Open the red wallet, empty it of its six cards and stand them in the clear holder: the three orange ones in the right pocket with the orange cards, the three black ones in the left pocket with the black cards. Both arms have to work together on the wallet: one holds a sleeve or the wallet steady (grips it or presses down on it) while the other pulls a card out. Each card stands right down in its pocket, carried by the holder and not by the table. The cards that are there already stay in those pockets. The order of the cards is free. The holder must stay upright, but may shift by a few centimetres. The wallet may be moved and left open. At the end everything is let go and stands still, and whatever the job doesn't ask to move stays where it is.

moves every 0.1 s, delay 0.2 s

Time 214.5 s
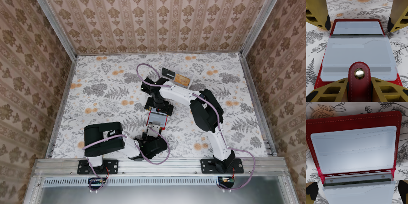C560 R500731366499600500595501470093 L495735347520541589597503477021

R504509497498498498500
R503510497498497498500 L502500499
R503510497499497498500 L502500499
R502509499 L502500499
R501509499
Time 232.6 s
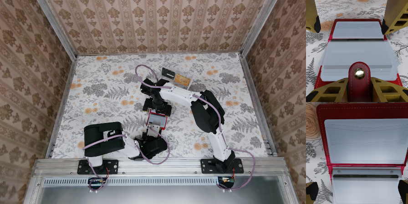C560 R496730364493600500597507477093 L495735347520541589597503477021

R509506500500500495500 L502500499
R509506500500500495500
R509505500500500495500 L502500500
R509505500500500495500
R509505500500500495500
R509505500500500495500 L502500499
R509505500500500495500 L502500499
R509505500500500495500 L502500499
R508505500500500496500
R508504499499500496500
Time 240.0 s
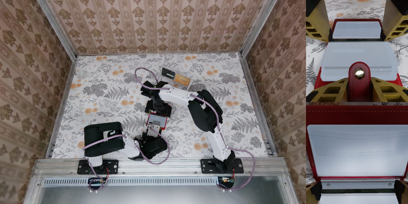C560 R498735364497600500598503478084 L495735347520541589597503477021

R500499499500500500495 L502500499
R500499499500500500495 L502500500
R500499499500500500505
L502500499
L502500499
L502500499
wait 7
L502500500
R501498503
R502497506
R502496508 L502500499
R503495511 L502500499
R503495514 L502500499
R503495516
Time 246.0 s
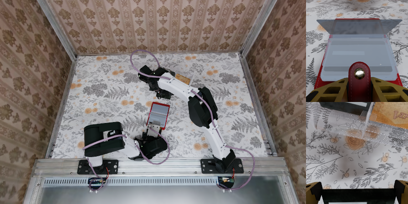C560 R509717397529584546593486467084 L495735347520541589597503476021

R496456533531506497500
R496461532531506497500
R496465531530506496500
R497471529529505494500 L502500499
R498475527527505492500
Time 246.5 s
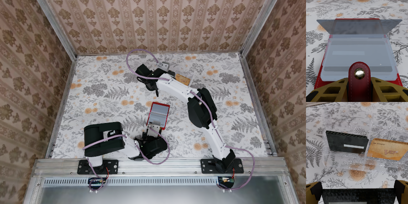C560 R509707407538564567590490458084 L495735347520541589597503476021

R498479526526505492500
R497478527526505492500
R497481527526505492500
R498482527526505492500
R501487525520505494500
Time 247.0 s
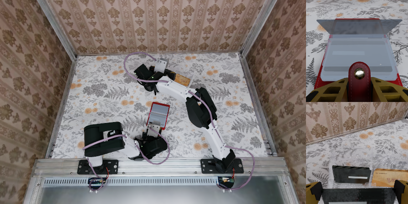C560 R510701416546539580588493453084 L495735347520541589597503476021

R502490523515504498500
R505493522510503501500
R509497520507503501500
R509502519505502501500
R506505516504502501500
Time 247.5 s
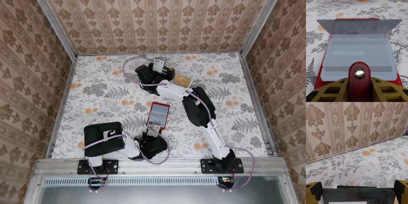C560 R510700422549523584587495451084 L495735347520541589597503476021

R503506514503501501500
R500504510503500502500
R499502510504500502500
R500502511504500503500
R501504513503500502500
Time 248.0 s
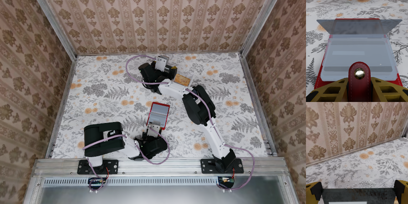C560 R513701426551521583586494449084 L495735347520541589597503476021

R502506513502500502500
R500505511502499502500
R498501509503499503500
R495499508503498503500
R495500507503498503500
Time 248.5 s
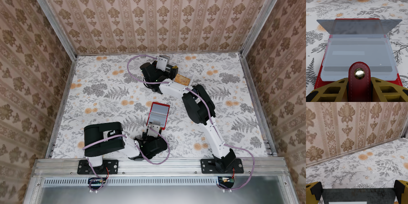C560 R515703428552521583585494448084 L495735347520541589597503476021

R495500507503498503500
R495501506502499503500
R496501506502499503500
R496501506502499503500
R496501506502499503500
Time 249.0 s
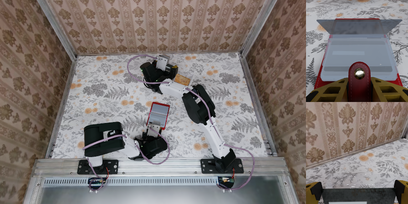C560 R515702428552520583585494448084 L495735347520541589597503476021

R496501506502499503500
R496501506502499503500
R496501506502499503500
R496501506502499503500
R496500506502499503500
R496497506503499503500
R497493505503499503500
R497491504503499504500
R498491504503499503500
R498491503503500503500
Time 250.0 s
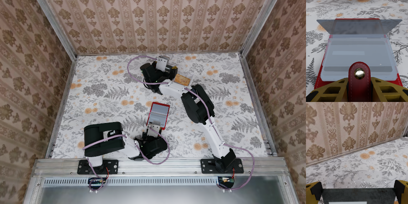C560 R515705429552521583586494449084 L495735347520541589597503476021

R498491503503500502500
R498491503503500502500
R499491503503500502500
R499491502502500502500
R499492502
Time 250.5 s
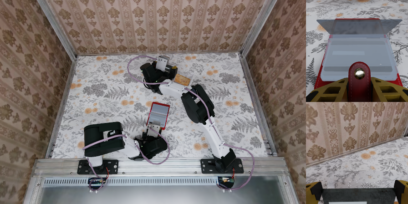C560 R514705429551521583586495449084 L495735347520541589597503476021

R499492502
R499494503
R499496503
R500498504
R500500504
R500502504
R499503504
R499505503
R498508502
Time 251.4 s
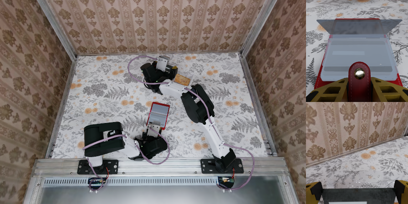C560 R515706430551521583586495449084 L495735347520541589597503476021

R498510501
R499513500
R499515499
R499516498
R499515498
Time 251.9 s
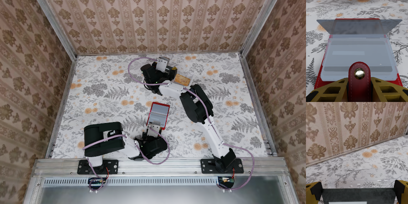C560 R514708430551520584586497448084 L495735347520541589597503476021

R498514497
R498511497
R498511497
R498511497
R498512497
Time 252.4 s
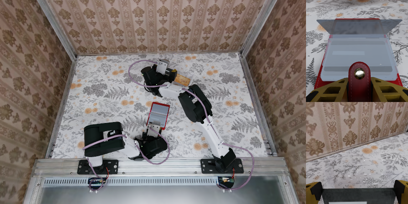C560 R515713430551520583586496448084 L495735347520541589597503476021

R499509497
R500507497
R500504498
R499503498
R499503498
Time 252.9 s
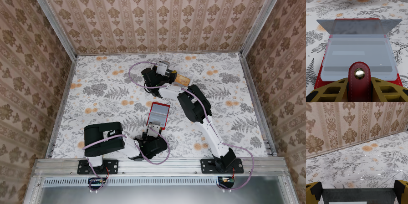C560 R515715430551520583586496449084 L495735347520541589597503476021

R499503498
R499503498
R500503498
R500503498
R500503498
R500503498
R500503498
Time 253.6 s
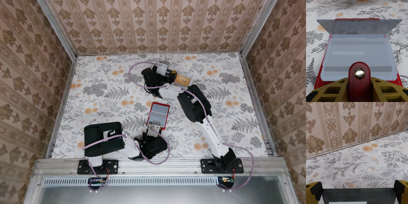C560 R515715430551520584586496448084 L495735347520541589597503476021

R500503498
R500503498501500501514
R500503498501500501511 L502500500
R500502498501500500507
hold
L502500499
L502500499
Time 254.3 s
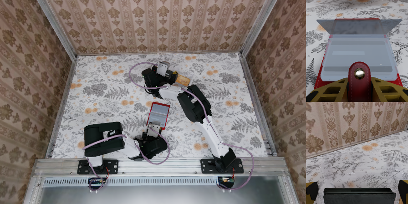C560 R515716430551520584586497448093 L495735347520541589597503476021

L502500499
hold
hold
hold
R496497494
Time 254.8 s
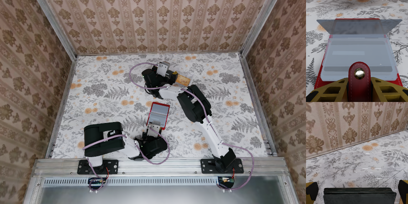C560 R515716430551520584586498448093 L495735347520541589597503476021

R493494489
R490492484
R489488480
R488481476
R488472473
R488463471502503502500
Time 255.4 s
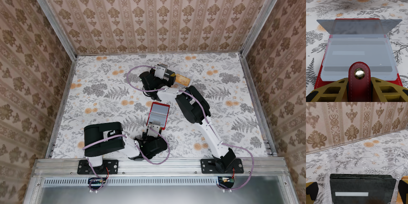C560 R511718426550520584587495450093 L495735347520541589597503476021

R489454469503503503500
R494453478504503504500 L502500500
R499454489505503505500
R503458497506504505500 L502500499
R505462499506504504500 L502500499
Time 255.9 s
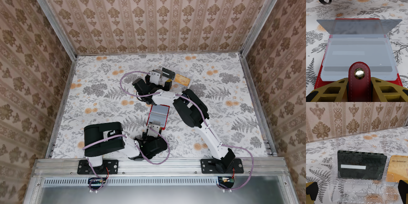C560 R505717416549522584587491451093 L495735347520541589597503476021

R504463500506503504500 L502500499
R503464500506503504500 L502500500
R503464500505503504500
R503464500505503504500
R503464501506502504500 L502500499
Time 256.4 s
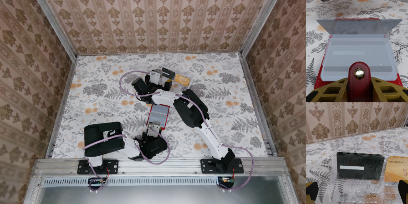C560 R506716415550522584586491450093 L495735347520541589597503476021

R503464501506502504500 L502500499
R503465501506502504500 L502500499
R503465500505502504500
R503465500505502504500
R503465500505502504500
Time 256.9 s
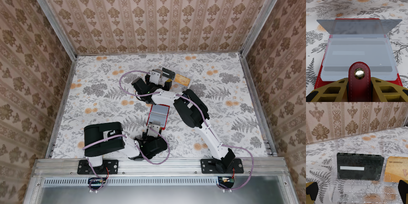C560 R506716416550522584586492450093 L495735347520541589597503476021

R503465500505502504500 L502500500
R503465500505502504500
R503467500505502504500 L502500499
R503471501505502503500 L502500499
R503474501504502503500 L502500499
R502474501504502503500
R502475501504502503500
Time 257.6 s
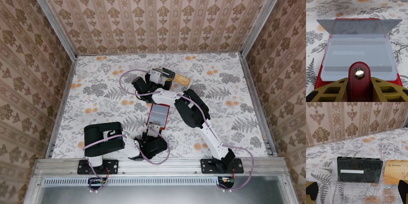C560 R506714415550522584586493450093 L495735347520541589597503476021

R502474501504502503500
R502474501504502503500
R502475501504502503500
R502475501504502503500
R502475501504502503500
R502475501504502503500
R502475501505502503500
R502475501505502503500
R502477501504502503500
R502478501504501503500
R501480501503501503500
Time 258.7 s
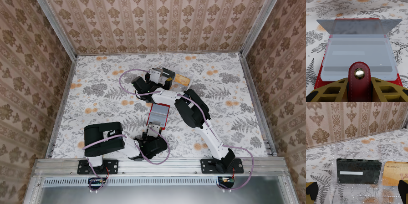C560 R506713415551521583586493449093 L495735347520541589597503476021

R502481500503501503500
R502482501503501503500
R502482501503501503500
R502482501503501503500
R502482500503501503500
R502482500503501503500
R501484500503501502500
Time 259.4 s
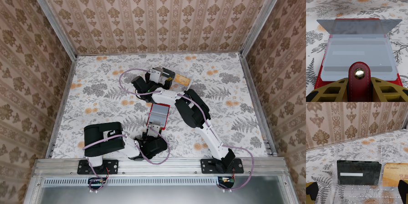C560 R506712415551521584586494449093 L495735347520541589597503476021

R501488500
R502491501
R501491501
R501491501
R499492492495500504495
R498492483489498506495
R496494475484497508490
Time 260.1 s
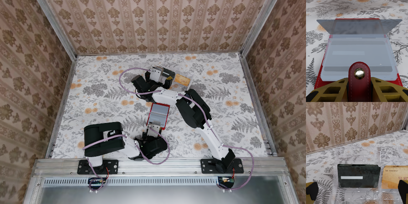C560 R506709415551521583586495449092 L495735347520541589597503476021

R494499468479495509490
R493503465477494510490
R495506463475494509490
R496508462474495509490
R496506463475495509490
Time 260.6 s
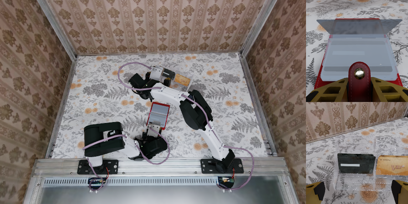C560 R504707408546538580588496452076 L495735347520541589597503476021

R495505462475495510491
R495505461475495510494
R493503461475495510500
R493502461475495510500
R493506459474495510500
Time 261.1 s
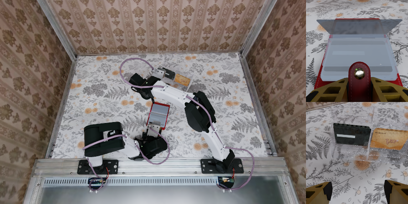C560 R503708397537563569590493458061 L495735347520541589597503476021

R493509457474495509500
R493511456474495509500
R492512455474495509500
R493511455474495510500
R494512454474495510500
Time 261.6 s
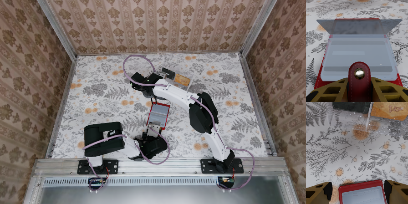C560 R501710386526582551593493464060 L495735347520541589597503476021

R495513452473495509500
R497516451473494508500
R497518451472493507500
R498518451472493507500
R499512461478494505500
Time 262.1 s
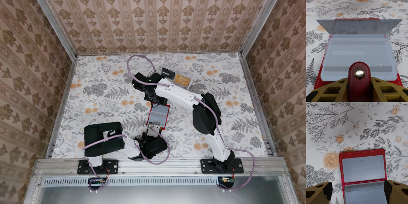C560 R498713375512594530595498469060 L495735347520541589597503476021

R500510463479494505500
R501508466481495505500
R502508466481495505500
R503506470483496503500
R502506473487496502500
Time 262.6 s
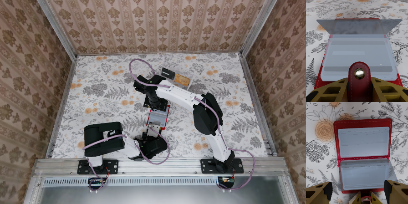C560 R496717365504599512596499474060 L495735347520541589597503476021

R502506475490497501500
R504507477491497500500
R501507479493498500500
R499506479494498501500
R497506479494498501500
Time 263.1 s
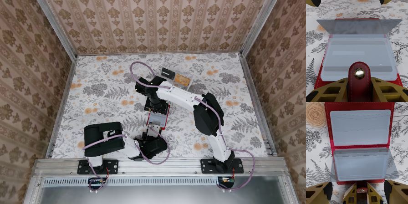C560 R497719360502600504597499475060 L495735347520541589597503476021

R497504482495498502500
R497502486495499502500
R498502487495500502500
R498501488495500502500
R498501488495500502500
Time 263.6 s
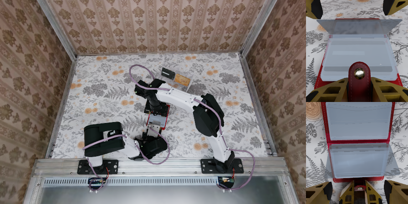C560 R496720358503600503597498477060 L495735347520541589597503476021

R498501488495500502500
R498501488495500502500
R498501488495500502500
R499501489496500501500
R500501492497500501500
R500501495
R501501497
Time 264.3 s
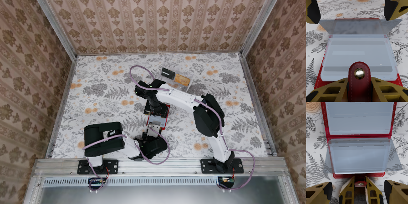C560 R496721356502600500597498477060 L495735347520541589597503476021

hold
L502500500
R501508500
R501515501
R501521502 L502500499
R500523504 L502500499
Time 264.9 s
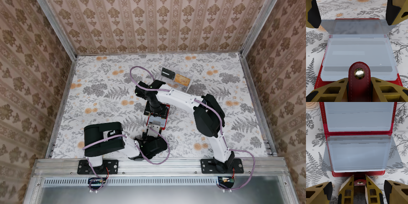C560 R496722355501600499597498477060 L495735347520541589597503476021

R501518511 L502500499
R502514518
R503512522
R505512525
R506513533 L502500500
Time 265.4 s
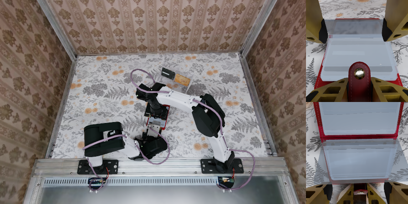C560 R496726356500600500597500476060 L495735347520541589597503476021

R508516539499497498500
R510522539498497497500
R512526535497497496500 L502500499
R510532528496496496500 L502500499
R509535523496496496500 L502500499
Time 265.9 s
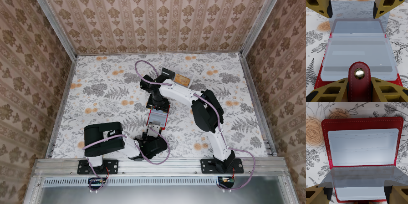C560 R498726368498600502597503474060 L495735347520541589597503476021

R505514510497496497516
R500492501498497498516
R495486490499497499508
R496489482498498498500
R498493475498498497500
